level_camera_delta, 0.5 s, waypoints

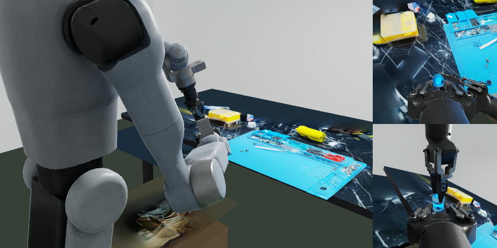R 75 473 1257, -4 16 99, 93 -35 9, 30. L 64 448 1257, 34 93 17, 48 -1 -87, 32. Camera 511, 0 33 94, 100 0 0

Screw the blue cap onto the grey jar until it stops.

R500501499500500500481 L502502499538604520495
